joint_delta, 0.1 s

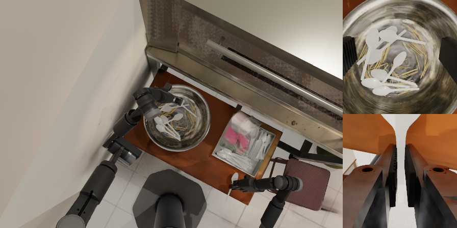R joints -61 91 82 -85 26 131 17, 378 -158 56, -37 25 -90, 2 -96 -27, 7. L joints -139 -88 108 -93 -29 118 -33, 626 310 249, 26 -25 -93, 0 -97 26, 73. Camera 453 240 1517, 8 3 -100, 46 -89 1

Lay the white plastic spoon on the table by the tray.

R493491417420428513564499 L500500500500500500500502
